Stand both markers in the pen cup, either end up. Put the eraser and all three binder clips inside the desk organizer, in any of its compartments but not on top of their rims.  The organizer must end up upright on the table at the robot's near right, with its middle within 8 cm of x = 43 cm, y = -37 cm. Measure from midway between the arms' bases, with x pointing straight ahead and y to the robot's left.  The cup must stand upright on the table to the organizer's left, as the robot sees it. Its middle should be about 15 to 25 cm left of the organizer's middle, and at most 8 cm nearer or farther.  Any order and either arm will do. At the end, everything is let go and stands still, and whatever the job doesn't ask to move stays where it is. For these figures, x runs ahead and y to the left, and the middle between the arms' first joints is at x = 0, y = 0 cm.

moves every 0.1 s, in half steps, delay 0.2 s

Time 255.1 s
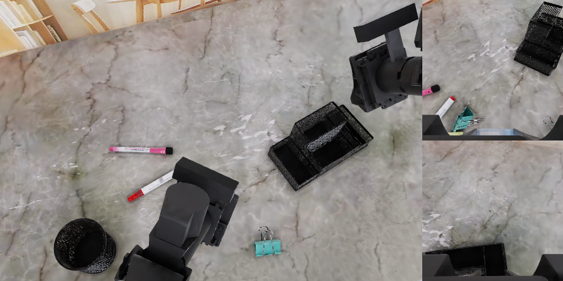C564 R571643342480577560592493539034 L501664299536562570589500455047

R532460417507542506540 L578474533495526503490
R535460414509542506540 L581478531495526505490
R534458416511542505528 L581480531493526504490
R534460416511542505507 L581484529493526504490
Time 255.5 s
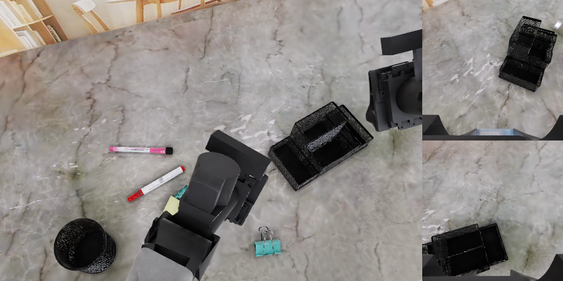C564 R577641329491577563598494521068 L513660307543562566583500445047

R535466414511542505500 L581486529493526502490
R535470412511542505500 L580490527493526504490
R534476410509542506500 L580498527495528505490
R531480411509540506500 L580504525495530505490
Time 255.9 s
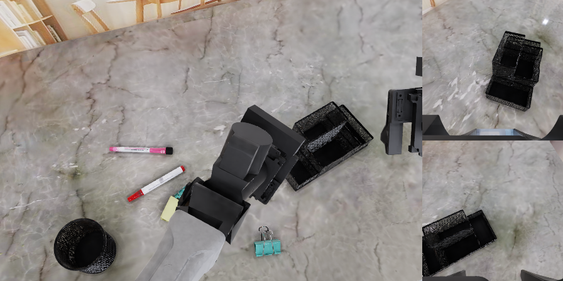C564 R584638317504574567600493501075 L525658316550562560577500436047

R526484414507538506500 L577508522493530504490
R522490413506538508500 L570516518493532504490
R517492420504538507500 L557520511493530504490
R511496424502534509500 L547522502493528504490
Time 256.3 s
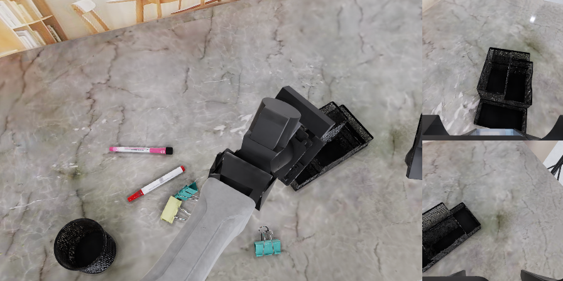C564 R591636305517571569598494482075 L538660324557562554568501427047

R504498437500528508500 L536516495493522504490
R500502442499526510500 L527518491495518505490
R495504447498524510500 L519518489495516503490
R492504450498522510500 L515518489496512501490
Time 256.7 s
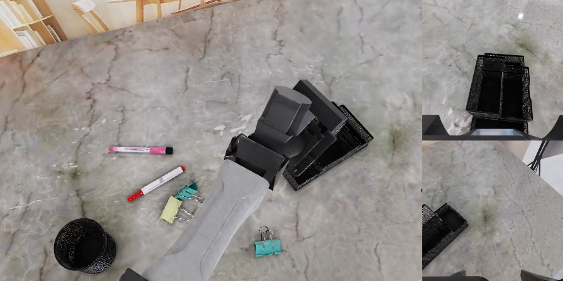C564 R596635298527568568595495468075 L543664326561563547561501420047

R489502454498518510500 L514516493498510501490
R489504456498518510500 L514514495498508501490
R486506457498514510500 L513508497500508500490
R487508464498514510500 L513506499500506500490
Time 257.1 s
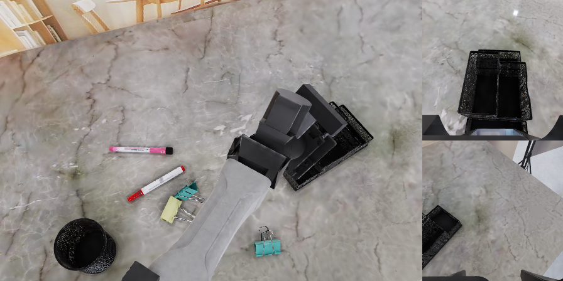C564 R598635295532567567592496460075 L544668326563564544558500418047

R490508468497516512500 L513504499
R491508473497516512500 L510500501
R490508477498514510500 L510498501
R487508478496510509500 L512496501
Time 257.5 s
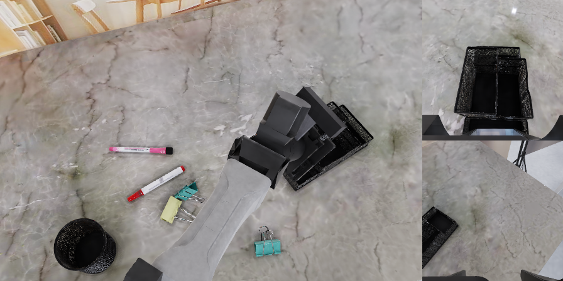C564 R599635293535567565590497456075 L544670326563565543557500418047

R485508480496508509500 L512496501
R484506481498506510500 L510496501
R484506481498504510500 L510496501
R484506481496504507500 L512496501
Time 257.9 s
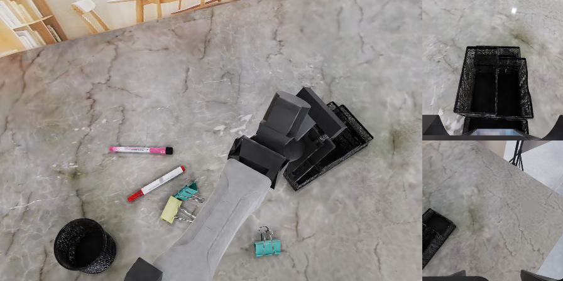C564 R599636293536568564588497454075 L544670325563565543557500418047

R482506481496504507500 L510496501
R482506483496504507500 L510496501
R482506483498504510500 L510496501
R482506483498504510500 L510496501
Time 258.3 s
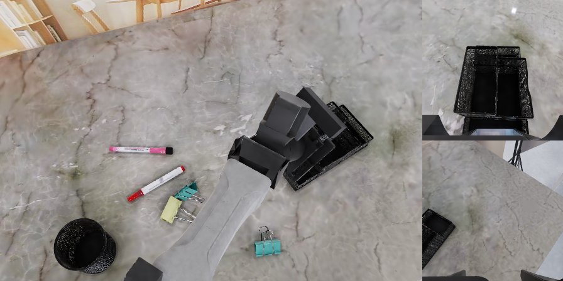C564 R599636293536568564588497453075 L544670325563565543557500418047

R482506483498502510500 L510496501
R482506483498502510500 L510496501
R482506483498502508500 L510494501
R480506482498502508500 L510490502
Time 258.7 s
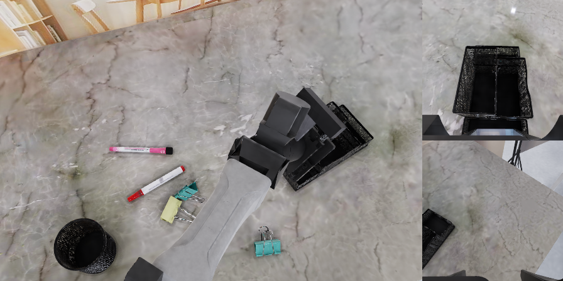C564 R599636293537568564588497453075 L544670325563565542556499417047

R479504484498502508500 L508488502
R481502485498502508500 L508488502
R481500485498502508500 L506490501
R481500485498502508500 L506490501
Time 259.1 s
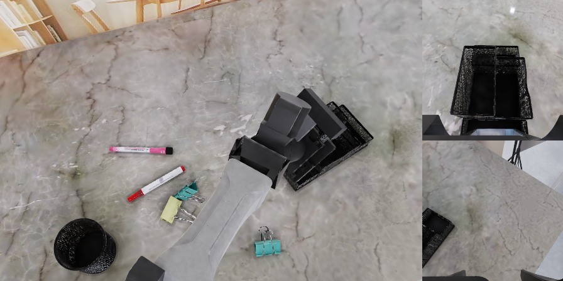C564 R599636292536568564588497453075 L544670325563565542556499417047

R481500485498502508500 L506502501503502497490
R481500485498502508500 L505510503
R481500485498502508500 L505520503
R481500485498502508500 L502526500
R483500485499502506500 L499534496498502500490
R488498489 L496540491
R491498494 L494544490
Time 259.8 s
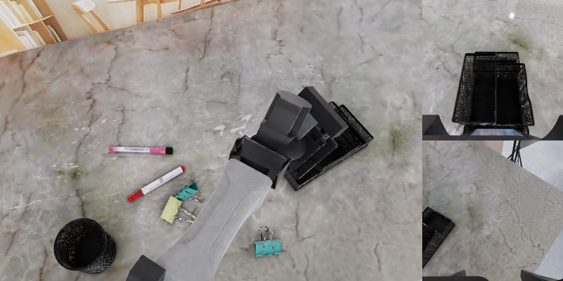C564 R598637291536569563587499451075 L546670327565562543555501416047

R491498494 L494540492
R493498494 L493536494
R493498494 L494536492
R493498494 L492532492
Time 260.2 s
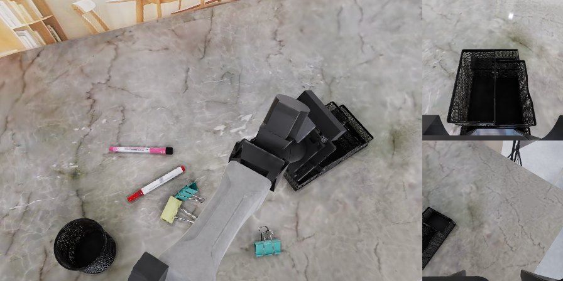C564 R598636291536569563587499451075 L546673327566562543554500416047

R493498494 L492530492
R493498494 L492528492
R493498494 L492526492
R493498494 L492526490
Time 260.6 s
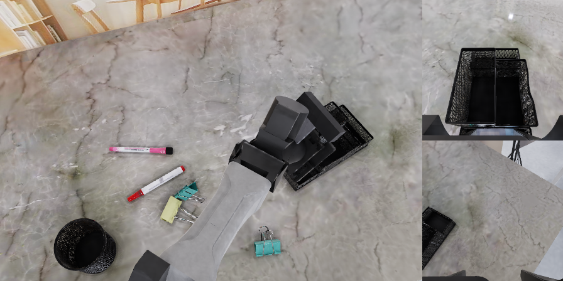C564 R598636291536569563587499451075 L546674327566561543554500416047

R493498496 L492526490
R494498499 L490526489
L490526489
L490526489495500503490
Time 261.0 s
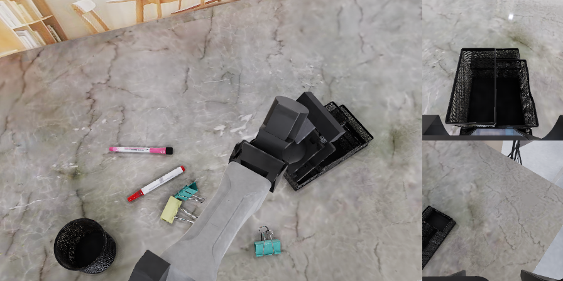C564 R598636290536570562587500451075 L546673327566561543554501416047

L490524489
L490524489495500503490
L490524489495500503490
L490522491495500503490
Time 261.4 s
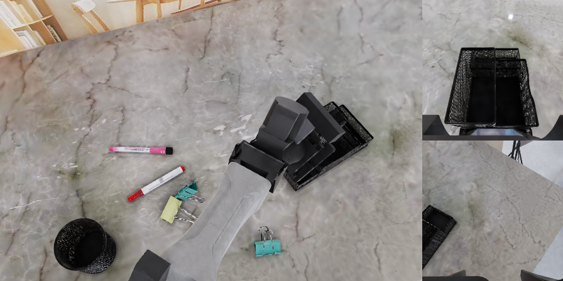C564 R597637290535570562587500451075 L546674327566561543554501416047

L490522491495500503490
L490522491495498503490
L490522491495498503490
L490522491495498503490
L490524491495498503490
L490524491495498503490
L488528489493498504490
L486534484492498506490
L486538482490498506490
L484542481490498506490
L483542479490498506490
L484538481490498506490
L487530486493498504490
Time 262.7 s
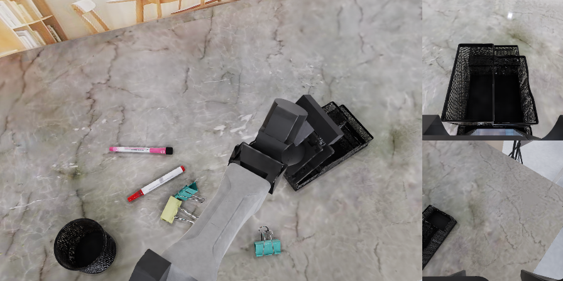C564 R597637290535570562587500451075 L546676326566562542554500416047

L490520489495498505490
L490520489495498503490
L490520491495498503490
L490520489495498503490
L490520489495498503490
L490520489495498505490
L490520489495498505490
L490520489495498503490
L490520491495498503490
L490520491495498505490
L490520489495498505490
L490520489495498503490
L488520491495498503514
L488520491495498505512
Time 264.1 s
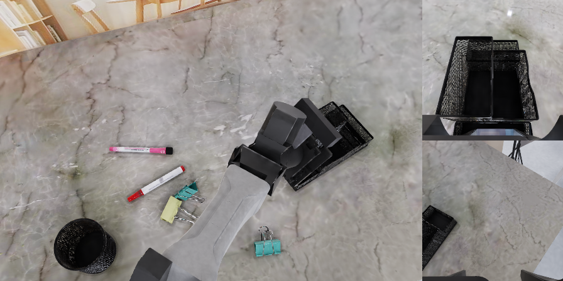C564 R597636290535570562587500451075 L546677325566563541554499416047

L490490491498498501512
L491460494
L493436496502498500500
L489414495502496500500
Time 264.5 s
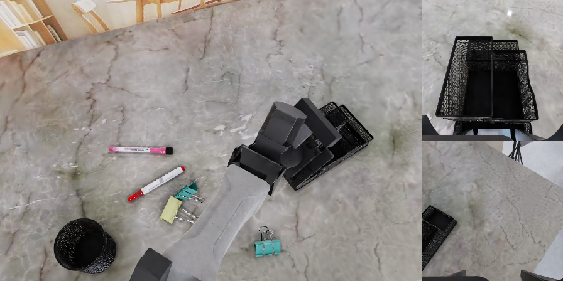C564 R597636290535570562587500451075 L546677325566563541554499416058

L484398492500492500500
R489498501493494502472 L454402478498476501500
R479496501487488503472 L427402469498462501500
R481498501487490503485 L431416472498464501500
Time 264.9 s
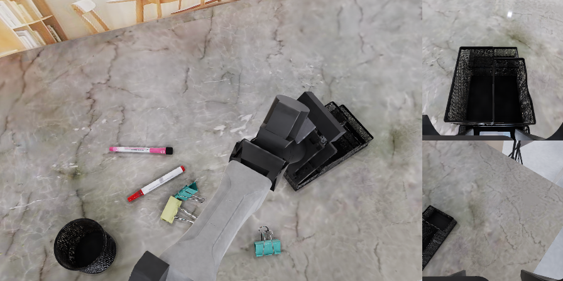C564 R597636290535570563587500451062 L546671326566563542554499416058

R480514499482492506506 L423428472498462501500
R475526494475494508500 L415446470498462501500
R470528494473492508500 L395460458493458502500
R479522495478496507500 L411458475498464501500
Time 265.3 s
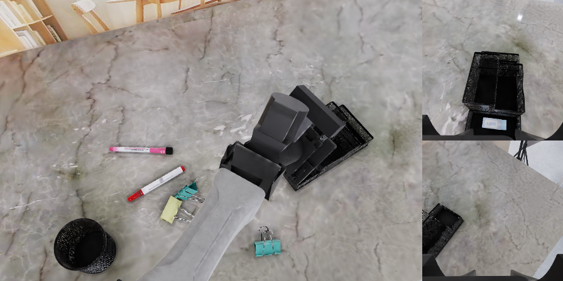C564 R593634292530573562590499457047 L539662320560564549564499423058

R469524492478496507500 L411444483504464499500
R458524493473494508500 L408442480505464497500
R443526496469490508500 L397448465502464499500
R458524493474494506500 L415452476504468499500
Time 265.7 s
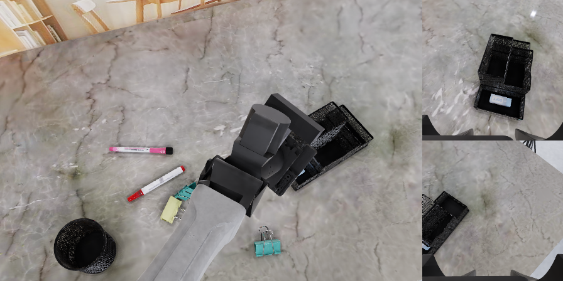C564 R587635292525579556593498462047 L527660315552566554574498432058

R455526490472496505500 L415456476502470499516
R445528488468494504500 L413466467500470500516
R431528495466490504500 L400474454495468503507
R450526493472494503500 L415476462497472503500
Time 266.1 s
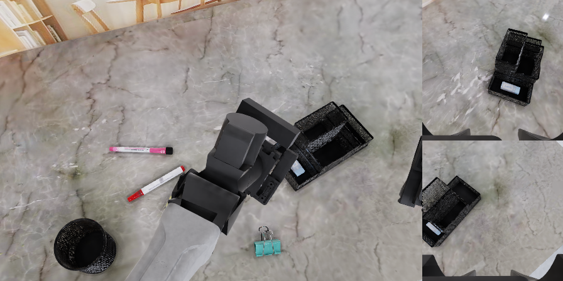C564 R578637293519585548595496470047 L517656311546566559580497441075

R449526491470496503500 L413472461497472503500
R440526491470496503500 L405476451495472503500
R424528497468492504500 L391482441493470502500
R442526493472496503500 L408484449493472504500
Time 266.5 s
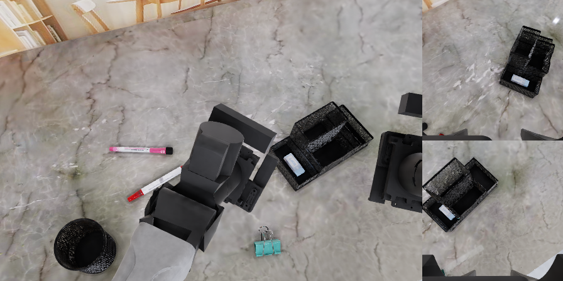C564 R567639293514591539597495478047 L508652308540566564585498448074

R446526492472498503500 L410486450493472504500
R438526490472496505500 L409490445493472504500
R423528493469490507500 L396496432491470504500
R440526493474492506500 L408496441491474504500
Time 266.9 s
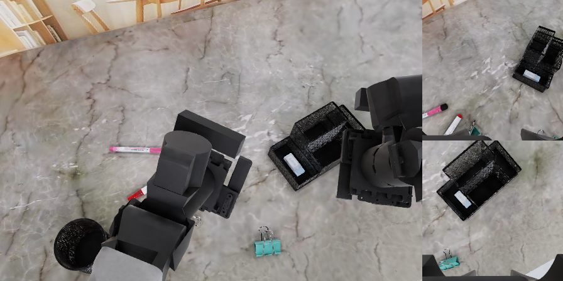C564 R556641294510595528599495485047 L497649304534565568590498456074

R438530490473494508500 L410492442491476504500
R432530491469492508500 L410494440491476504500
R419534494467488508500 L399500428488474505500
R436530494471492507500 L420504434488480505500
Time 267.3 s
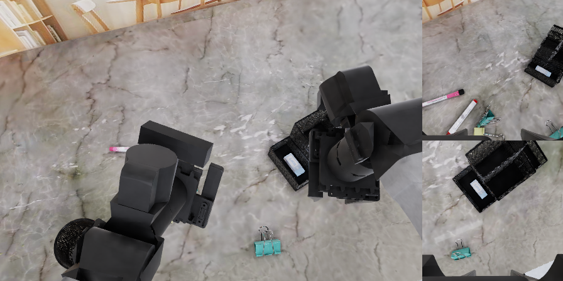C564 R546644294507598518599494492047 L485646299528565571594498465074

R443532487471492507500 L424504433489480503500
R446532484469490507500 L421506430489480503500
R437538488467486508500 L406508422487478503500
R438544486465482508500 L398504422487476503500
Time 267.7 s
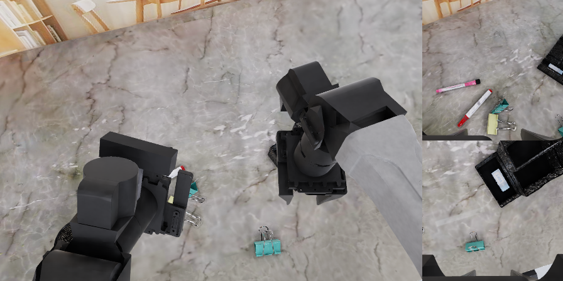C564 R536648294505600507600495499047 L475644294521566573597498474074

R445544482465484508500 L405502422487476501500
R453542482467484508500 L413506420487478501500
R469532484473488508500 L442514429487486501500
R481534485480490507500 L444514430487486501500
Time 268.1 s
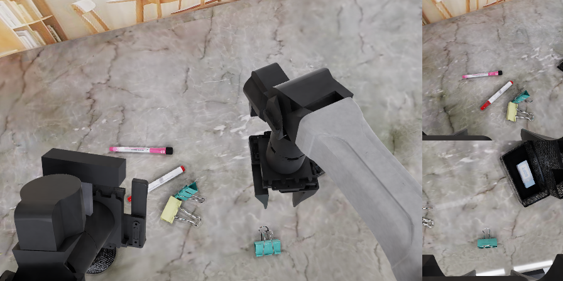C564 R527653293502600494600498507047 L459641288510566575599498488074

R491538487486492505500 L437510430487482501500
R495548486488492505500 L424504425488476499500
R497548487489492503500 L443506434488482499500
R501550490491492502500 L449500435490482499500
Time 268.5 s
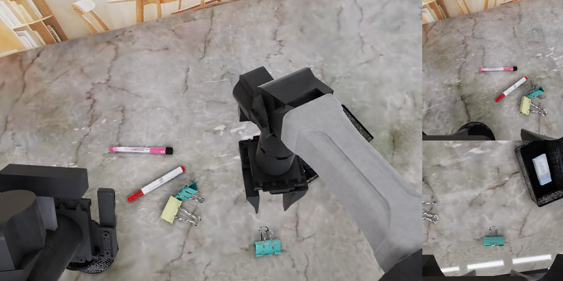C564 R525656292501599488600500510047 L448639283502566575600499499074

R500548500495492503500 L448496439492480500500
R502550500498494501500 L441488439494476500500
R501546502498494501500 L450482446496480501500
R501540504498494501500 L461482451496480501500
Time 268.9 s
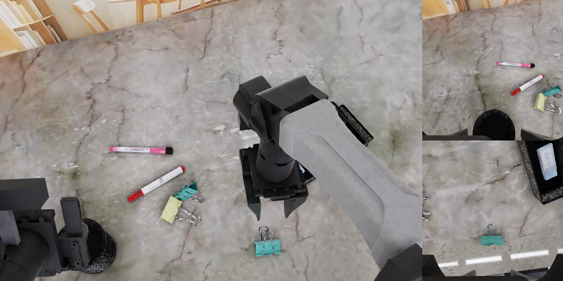C564 R526659290502599485599499511047 L438639278494568573600499510074

R499534506498494501500 L468482455498480501500
R499532504498494501500 L470482457498480501500
R500530502498496501500 L474484458498480501500
R500530502497496503500 L477484461498480501500
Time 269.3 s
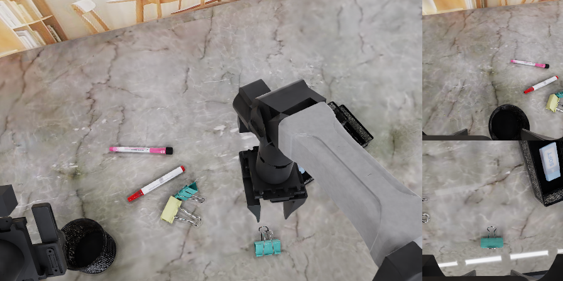C564 R526660290502599486599500511047 L432638275488569572599499517074

R500530500495496503500 L477488467498482501500
R500530500496496501500 L478490472498482500500
R500528500496496501500 L479490476498484500500
R500528500496496501500 L483494479498486500500
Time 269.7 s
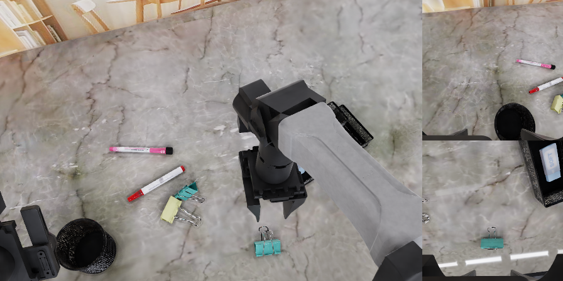C564 R526661290502599486599500511047 L430638274485569571598499521074

R500528500496496501500 L484496483498486500500
R500528500496496501500 L486498482496488499500
R500528500496496501500 L488498482496488499500
R500528500496496501500 L488498482496488499500
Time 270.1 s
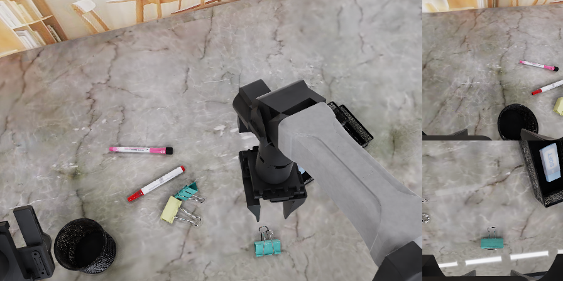C564 R526661290502599486599500511047 L428638274484569571597499523074

R500528500496496501500 L490496483498490500500
R500526500496496501500 L490496483498490500500
R500520502 L490496483498490500500
R499510504 L492496483498490500500
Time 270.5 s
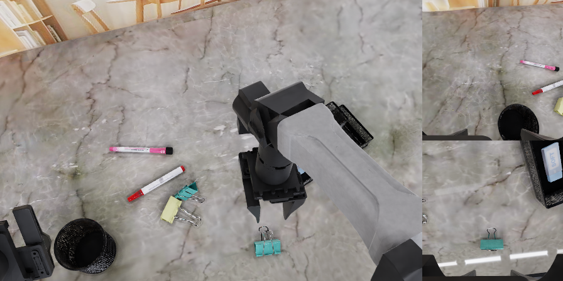C564 R526663290503599484599499512047 L428638274484569570597499523074

R499504504 L492496483498490500500
L494496484498490500500
L494496484498492501500
L494496484498492501500
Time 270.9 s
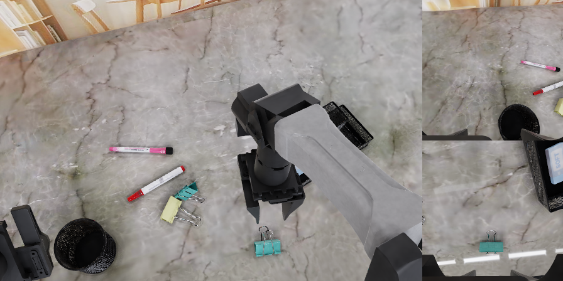C564 R526664290503599484599499513047 L428638274484569570597499524074

L494496484498492501500
L494496484498492501500
L496496484498492501500
L496496484498492500500
L496496484498492500500
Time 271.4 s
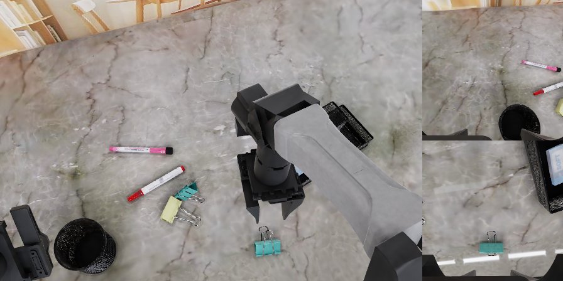C564 R526664290502599484599500514047 L428638274483569570597499525074

L496496484498494500500
L496496484498494500500
R499512489503502503500 L496496484498494500500
R498522483505506503500 L498496485498494500500
R498534477505506503500 L498496485498494500500
R493526486511506505500 L498496485498494500500
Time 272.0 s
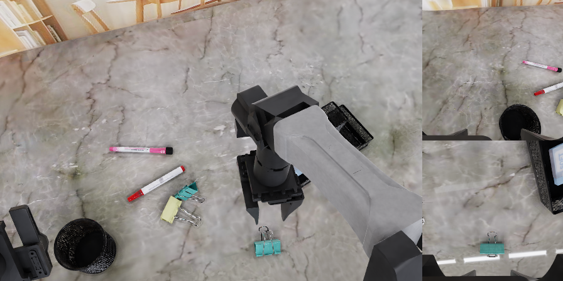C564 R527668288503598482599500514047 L427638273483569570597499525074

R488516497515506506500 L498496485498494500500
R485510502517506506500 L498496485498494500500
R486506505517506506500 L498496485498494500500
R486504505515506506500 L499496487
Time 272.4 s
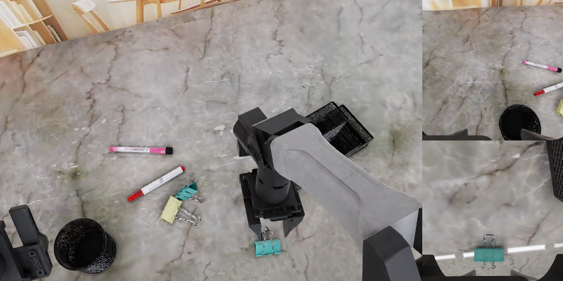C564 R528675284503598480599499513047 L427638273483570570597499525074

R488496507513506505500 L498494491
R488494507513506505500 L500494494
R488494505511506505500 L499494496
R491492504511506505500 L500494498
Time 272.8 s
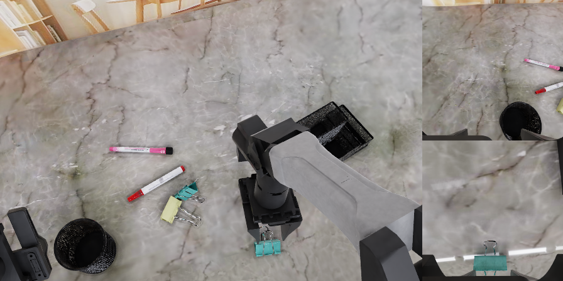C564 R527678284503598482599500513047 L427638272482571568596499527074

R490486506509506504500 L500494498
R492488506507504504500 L500494498
R494492507506502501500 L500494498
R494492507 L500494498
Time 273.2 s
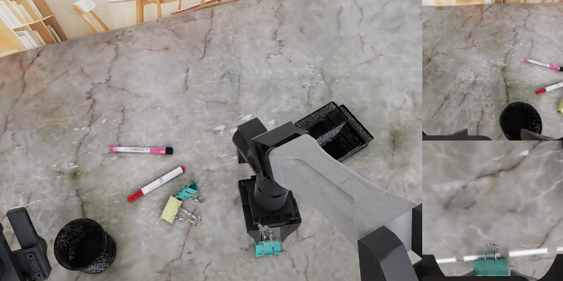C564 R527679283502598482599500513047 L427638272481571568596499528074

R494492507 L500494498
R494492507
R494492507
R494492507
R495492505
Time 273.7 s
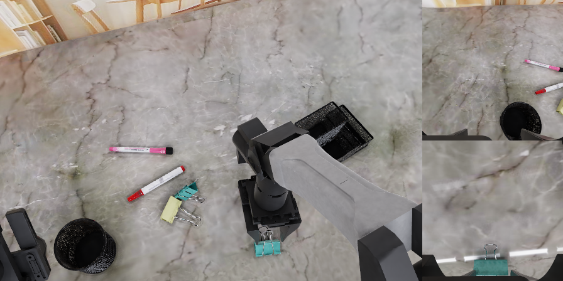C564 R527679283502598482599500513047 L427637272481570569596499528074

R497492505
R497494505
R499494506
R499492506
R499492506
R499492506
R499492506
R499492506
R499494506
R501494502
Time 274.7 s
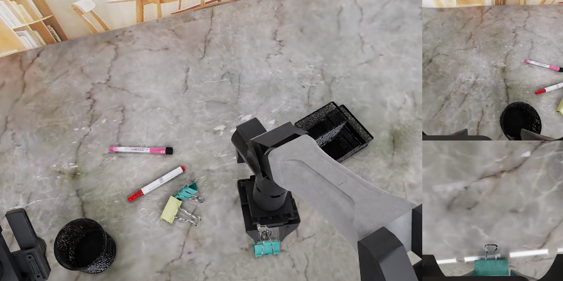C564 R526679284501599483599501513047 L427637272481570569596499528074

hold
hold
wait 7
R500498498498500500460
R500498498498500500460
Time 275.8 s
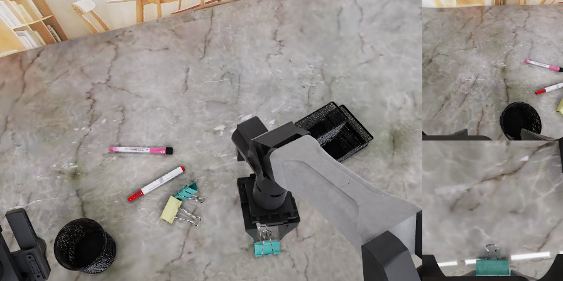C564 R526679284501599484599501512047 L427637272481570569596499528074

R500498498498500500468
R500500500498500500485
R500500500498500500485
R500500500498500500485
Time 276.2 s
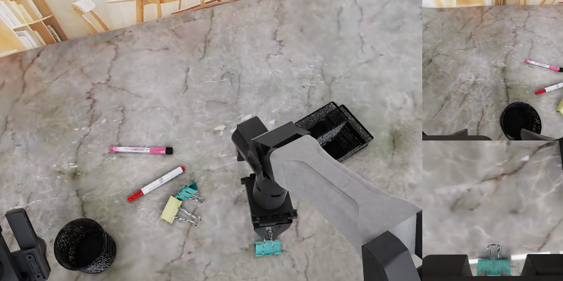C564 R526679284501599484599501512017 L427637272481570569596499528074

R499470504502500500490
R499440506506500501490
R504440509516510496490
R512454509522518487490
R519464513525526482490
R520470520526530478490
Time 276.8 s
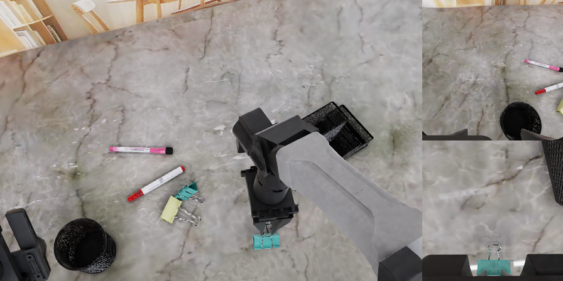C564 R525671287498600494600502509017 L427637272481570569596499528074

R520466528530532479490
R518458536534534480490
R518456542536536480490
R520456549538536481490
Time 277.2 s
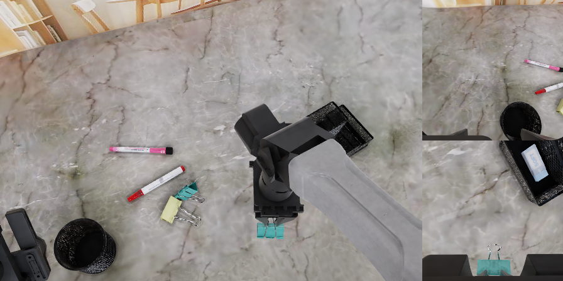C564 R527666290506599508600494494017 L427637272481570569596499528074

R524460550536538480490
R526462550537538478490
R528466553537538478490
R528468553537536478490
